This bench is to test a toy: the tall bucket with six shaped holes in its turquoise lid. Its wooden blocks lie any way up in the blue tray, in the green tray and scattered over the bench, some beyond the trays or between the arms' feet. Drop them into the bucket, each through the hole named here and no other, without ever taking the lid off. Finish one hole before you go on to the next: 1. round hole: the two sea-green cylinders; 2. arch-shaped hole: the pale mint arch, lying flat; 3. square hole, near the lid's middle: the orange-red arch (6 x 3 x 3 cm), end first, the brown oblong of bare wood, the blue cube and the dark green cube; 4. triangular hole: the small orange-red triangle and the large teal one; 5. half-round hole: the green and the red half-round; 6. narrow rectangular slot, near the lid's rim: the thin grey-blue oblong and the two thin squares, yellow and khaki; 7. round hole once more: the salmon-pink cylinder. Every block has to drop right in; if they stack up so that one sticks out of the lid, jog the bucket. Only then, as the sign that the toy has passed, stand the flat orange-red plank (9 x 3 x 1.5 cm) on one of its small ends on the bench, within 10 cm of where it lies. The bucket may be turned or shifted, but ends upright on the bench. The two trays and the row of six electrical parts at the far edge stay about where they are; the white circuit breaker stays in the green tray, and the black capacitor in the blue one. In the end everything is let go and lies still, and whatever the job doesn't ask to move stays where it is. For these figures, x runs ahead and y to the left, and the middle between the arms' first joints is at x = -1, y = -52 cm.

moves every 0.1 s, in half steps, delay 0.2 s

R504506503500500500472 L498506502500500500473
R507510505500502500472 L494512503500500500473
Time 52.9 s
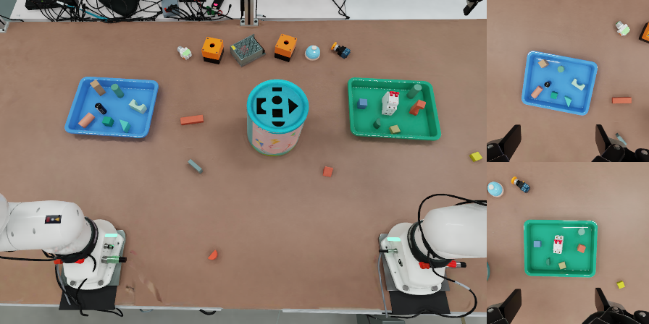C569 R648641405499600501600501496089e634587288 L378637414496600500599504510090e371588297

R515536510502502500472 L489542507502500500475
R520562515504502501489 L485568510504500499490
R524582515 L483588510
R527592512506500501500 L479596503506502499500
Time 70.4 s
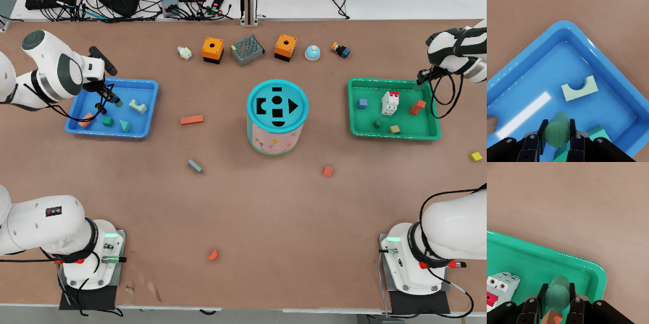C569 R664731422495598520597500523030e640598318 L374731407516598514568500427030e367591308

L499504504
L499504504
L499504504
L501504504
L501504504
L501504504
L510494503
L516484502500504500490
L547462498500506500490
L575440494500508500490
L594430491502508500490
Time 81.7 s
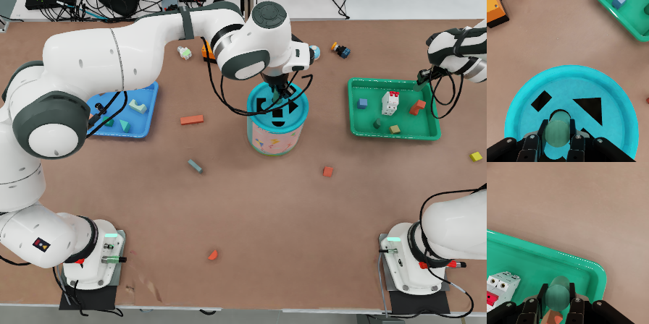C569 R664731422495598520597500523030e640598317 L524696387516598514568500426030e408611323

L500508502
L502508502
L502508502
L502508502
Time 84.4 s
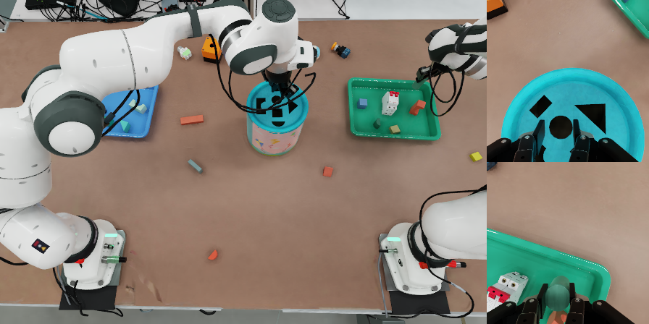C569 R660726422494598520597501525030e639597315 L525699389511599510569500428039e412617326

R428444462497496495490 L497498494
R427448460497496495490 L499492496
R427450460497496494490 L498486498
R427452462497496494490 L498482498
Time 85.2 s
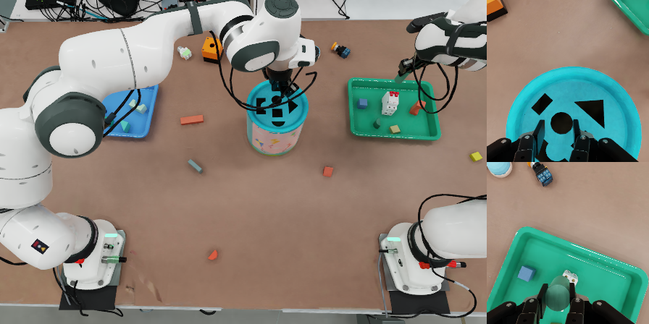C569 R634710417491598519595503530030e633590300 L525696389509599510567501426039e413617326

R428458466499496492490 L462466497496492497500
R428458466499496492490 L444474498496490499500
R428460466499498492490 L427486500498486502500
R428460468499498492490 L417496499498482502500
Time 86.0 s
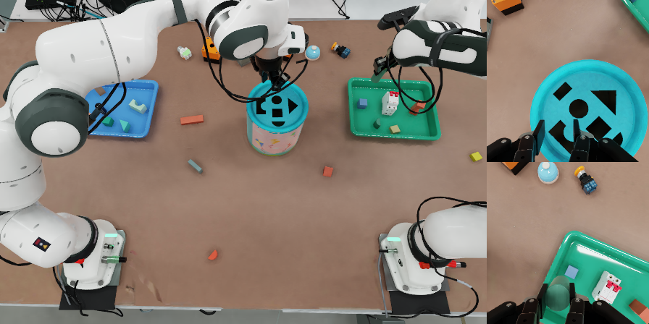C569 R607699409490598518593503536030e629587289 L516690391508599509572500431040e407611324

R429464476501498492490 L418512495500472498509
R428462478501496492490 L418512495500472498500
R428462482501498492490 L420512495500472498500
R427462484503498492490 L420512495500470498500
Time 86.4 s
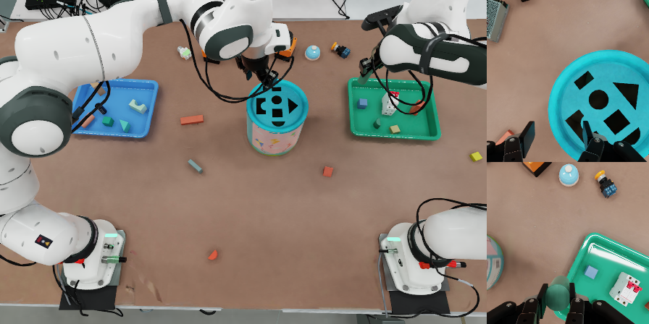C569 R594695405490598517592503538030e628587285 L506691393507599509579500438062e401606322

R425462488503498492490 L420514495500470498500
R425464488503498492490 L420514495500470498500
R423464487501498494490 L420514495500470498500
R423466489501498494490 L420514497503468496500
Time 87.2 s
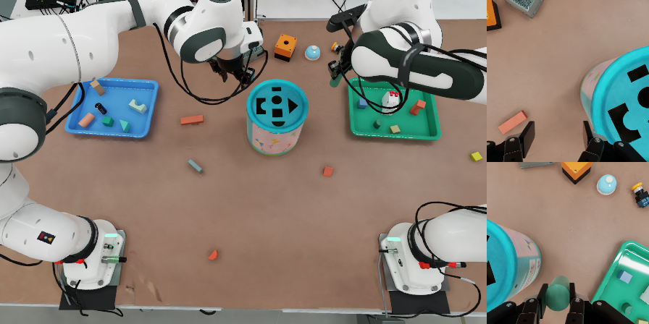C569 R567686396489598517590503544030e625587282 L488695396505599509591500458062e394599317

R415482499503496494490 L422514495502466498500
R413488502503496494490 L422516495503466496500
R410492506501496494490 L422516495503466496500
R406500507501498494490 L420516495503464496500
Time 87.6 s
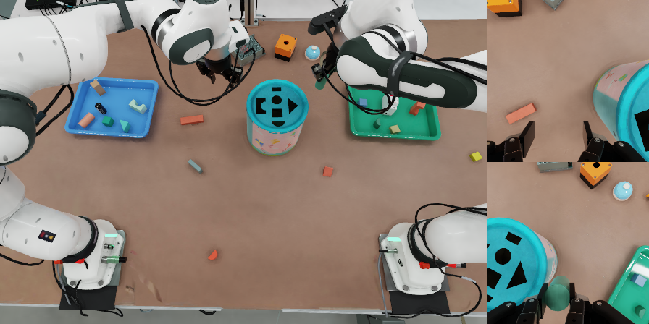C569 R554682391488598518588502547030e623587282 L478697397503600509595500470062e391597314

R404504507501498494490 L416516495502462498500
R412506510501498494490 L422516493503466496500
R416514511501498496490 L416518495503462496500
R418518511503498496490 L408522495503458496500
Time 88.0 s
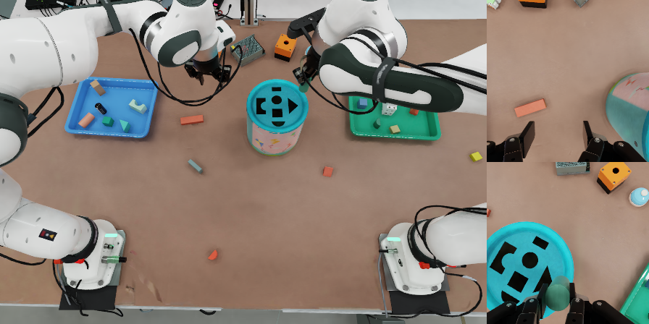C569 R541681388488598517587501550030e621587285 L469700399501600509599501484062e388595312

R427526514 L400524496502452498500
R435532515503500496490 L395526498502450498500
R449536521 L395526498503450496500
R458536525504500499490 L396526496503450496500
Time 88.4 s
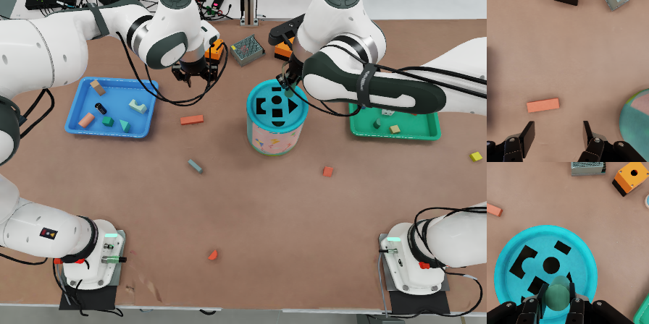C569 R531683385488598517586501552030e618588289 L459703400499600509600501499062e386594310

R470534528 L396526496503450496500
R476532529 L396526494503450496500
R480526528 L400528494505450497500
R482524526 L400528494505450497500
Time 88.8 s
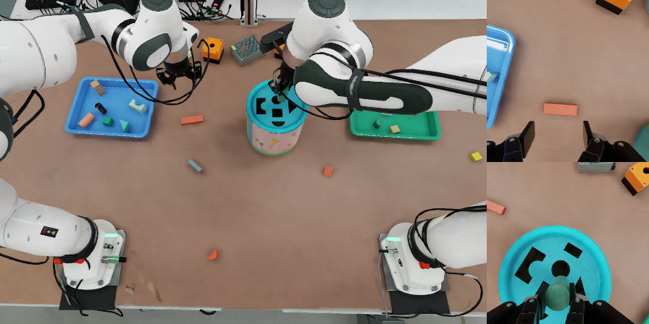C569 R526689384489598515585502553030e616590294 L444707403497600508597501523062e383592308

R485516524504502499490 L400530492504450499500
R487512522504502499490 L400530492504450499500
R487508522506502499490 L402530495504452499500
R487506524506502499490 L402530495504452499500
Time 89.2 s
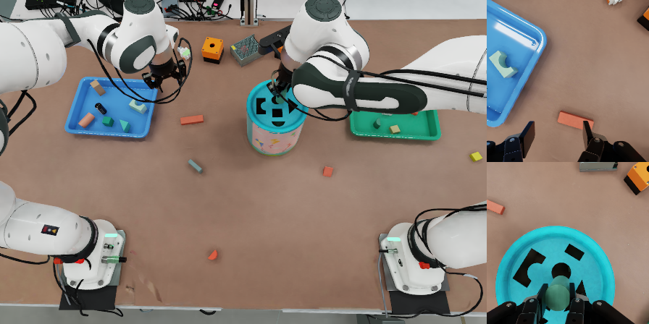C569 R525691384489598515585502553030e615590295 L430712405495600507590502544062e380592307

R487506522506502499490 L402532497504452499500
R489506523506502497490 L402534497506454499500
R487506518 L404536497506454499500
R488504515 L406540495506456501500
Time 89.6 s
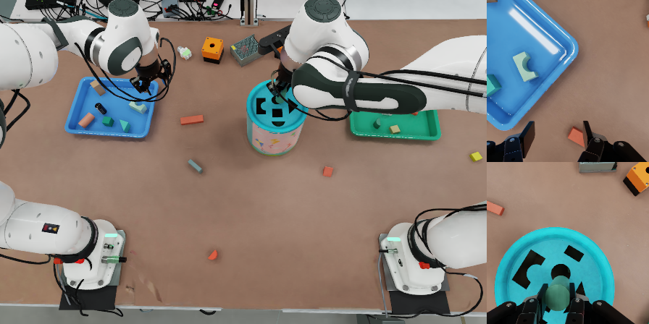C569 R525691385489598516585501553030e615591296 L417717407493600506578502563062e378592308

R492502511 L407544497504458501500
R497500508 L413546498504462501500
L436540499504470501500
R504498501 L446542499506474503500
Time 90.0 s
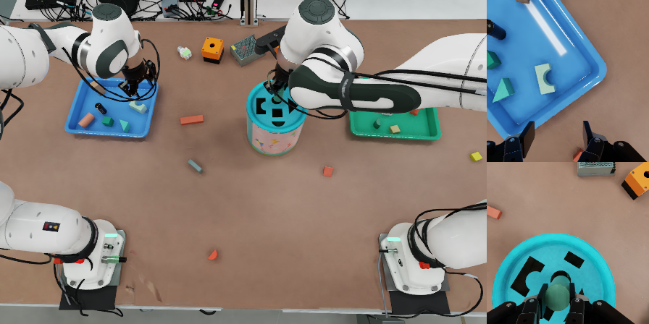C569 R523692387490598518585499553030e614591298 L405721407492600505566501575062e376592309

R504498499 L454540498506478503500
R506498497 L458538496506480503500
R505498497 L462536497504482501500
R505498497 L464532495504486501500
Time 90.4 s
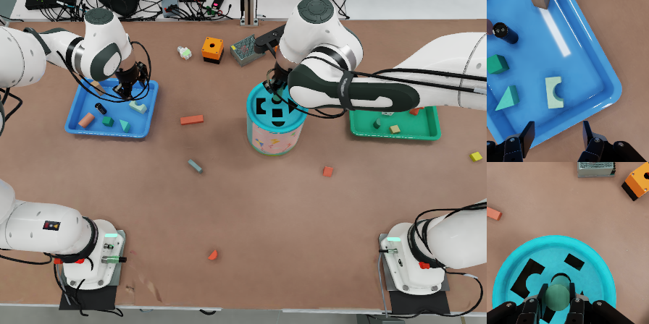C569 R523692388489598518585499553030e614592298 L397726409491600504555501583062e375593312

R505498497 L468530496504488503500
R505498497 L473526494504490503500
R505498497 L477526493504490503500
R505498497 L481528493504492501500
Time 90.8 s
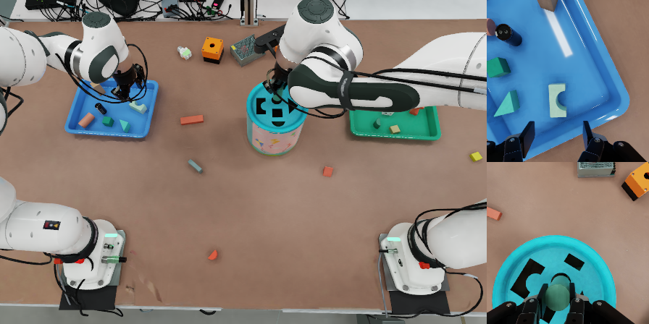C569 R523692388489598518585499553030e614592298 L393729409491600503551502586062e374594314

R505498497 L480528495506492501500
R505498497 L481524493506494501500
R505498497 L483520492504494503500
R505498497 L485514490504494503500
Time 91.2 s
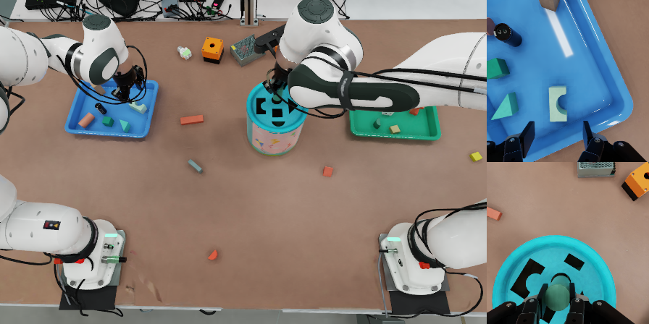C569 R523692388489598518585499553030e614592298 L392732409491600503550501586062e374595315

R505498497 L485510492504494503500
R505498497 L487508492504494501500
R505498497 L487508492504494501500
R504498499 L489508490504494501500
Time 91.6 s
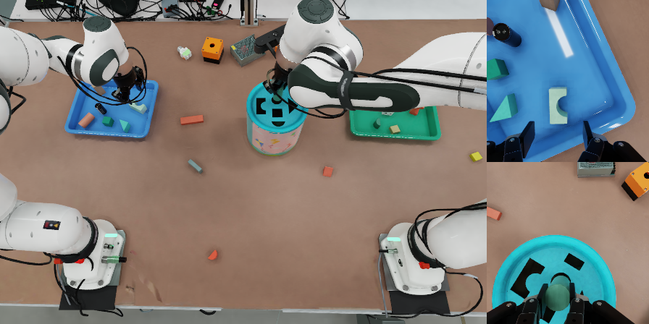C569 R523692388490598518585499553030e614592298 L392733409491600504550501587062e374595316

R504500499 L491506491
L497502494
R502502498 L501496496
L502494498
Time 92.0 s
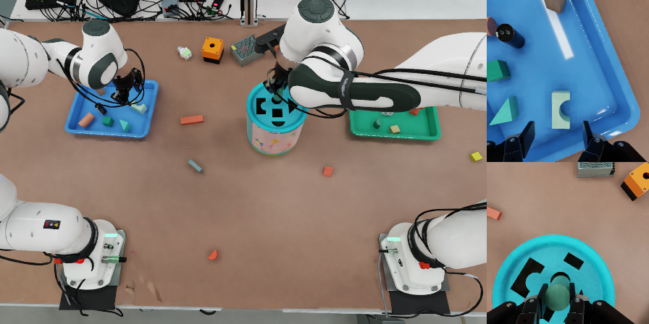C569 R523692387490598518585499553030e614591298 L390735409490599505547500588062e374595316

L502492498
L500492498
L500494500
L498494498
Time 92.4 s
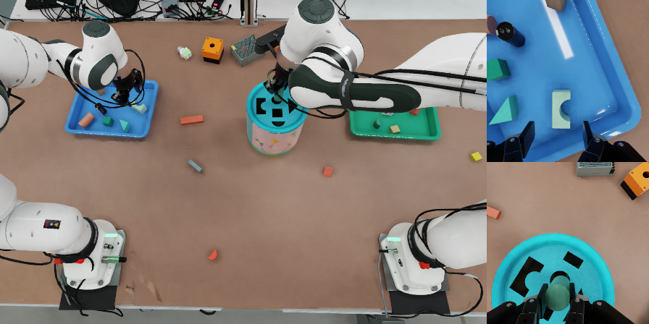C569 R524692387490598518585499553030e614591298 L390735409491599505547500588062e373595316

L498496498
L499498496
L499500496
hold
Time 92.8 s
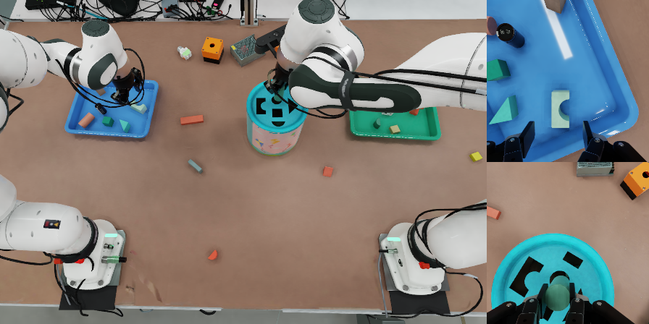C569 R524692387490598518585499553030e614591298 L390734409491599506547499588062e373595315

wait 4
R498504500
R496506501
R496508501
R496510501
R494512501
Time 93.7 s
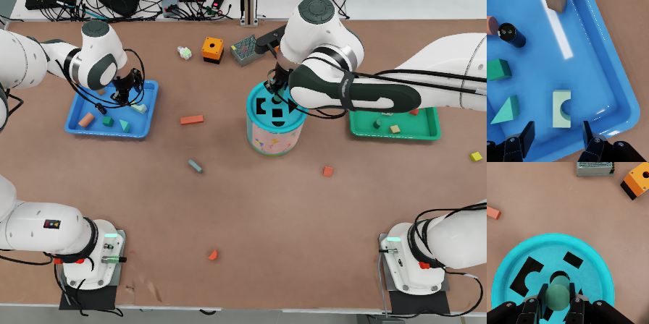C569 R524692387490598518585499553030e614591298 L390734408491599505547500588062e373594315

R494512503
R494514503
R493514505
R493516505
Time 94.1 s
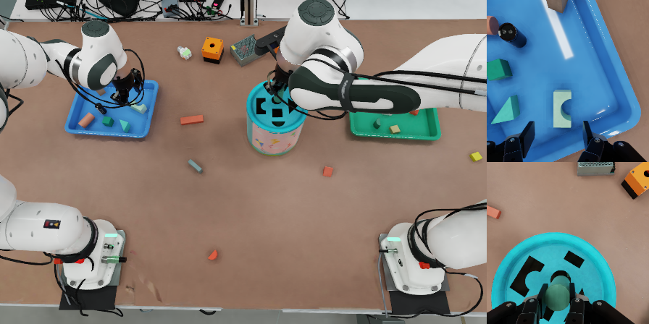C569 R523693387490598518585499552030e614591298 L390734408491599505547500588062e373594315

R493516507
R493516507
R493514509
R493512509
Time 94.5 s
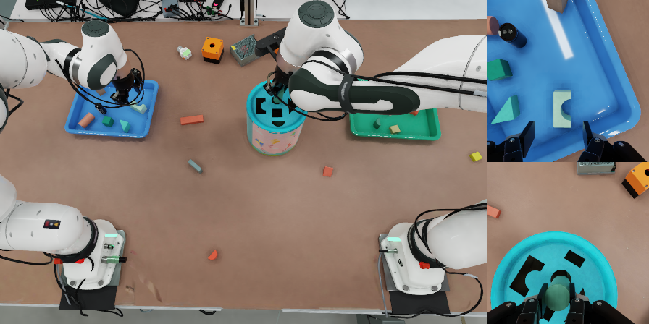C569 R523694386490598518585499552030e614591298 L390734408491599505547500588062e373594315

R493510509
R493510509
R493510509
R493510507
R491510507
R493508505
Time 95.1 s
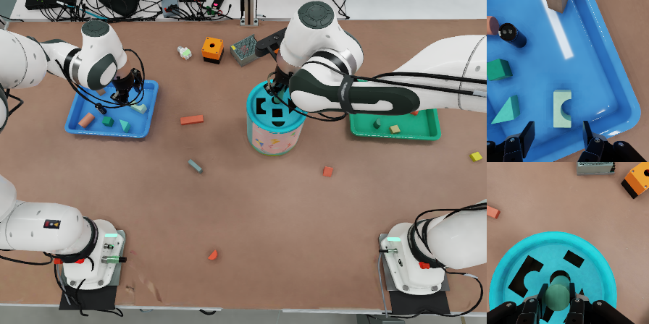C569 R524694387490598518585499552030e614591298 L390734408491599505547500588062e373594315

R493504505
R493498505
R495496503
R496496501
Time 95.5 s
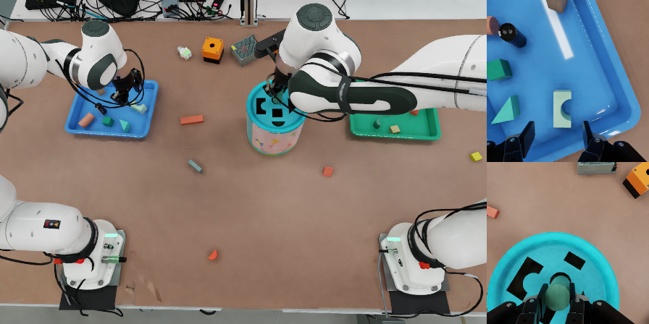C569 R523696387490598518585499553030e613592299 L390734408491599505547500588062e373594315

R498496502
hold
hold
R504500499
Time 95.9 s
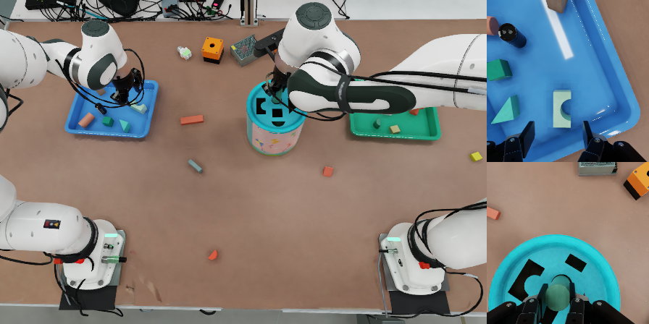C569 R522695388489598518585499553030e613592299 L390734408490599505547500588062e373594315

R505500497
R504500499
hold
hold
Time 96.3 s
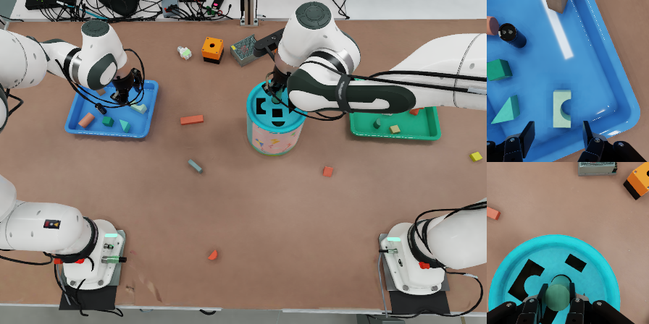C569 R522695388490598518585499553030e613592300 L390734408490599505547500588062e373594315

hold
R500502498
R500504498
R500506500
R500508500
R500510500
R500512500
R500512500
R498512500
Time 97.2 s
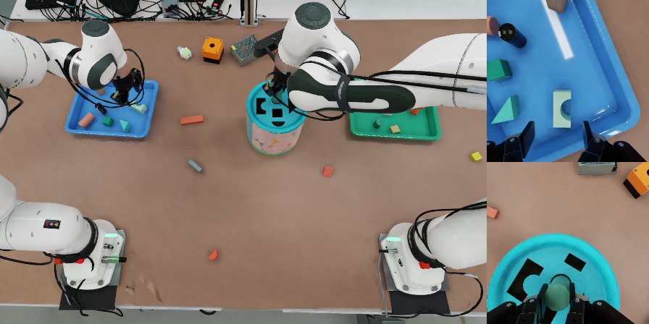C569 R523696388490598518585499553030e613592300 L390734408490599505547500588062e373594315

R498512500
R498512500
R498510500
R498508500
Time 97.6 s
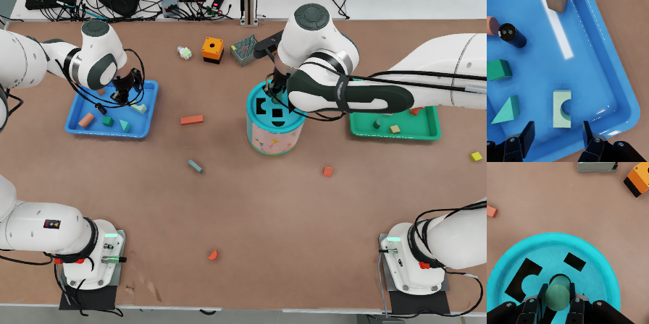C569 R523697387491598517585499553030e613593300 L390734408490599505547500588062e373594315

R498506502
R498504502
R498504500
R498504498
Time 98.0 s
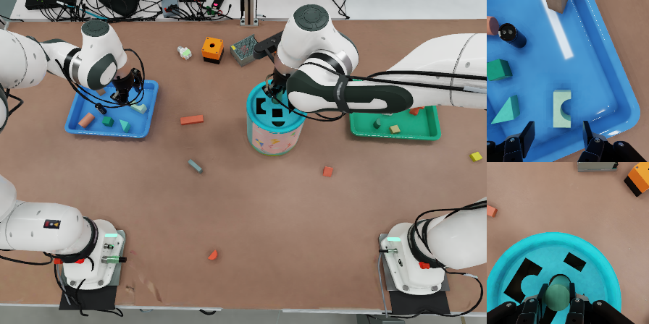C569 R523698388491598517585499553030e613593301 L390734408490599505547500588062e373594315

R500504498
R503502496
hold
hold
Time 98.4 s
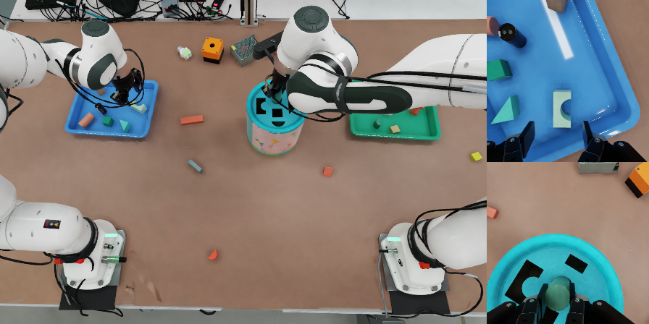C569 R522698388490598518585499553030e613593301 L390734408490599505547500588062e373594315

hold
R502496500
R502496500
R500500502493500493490 L493508505
R500502502486500486490 L487514508
R497500504485500488514 L478526513
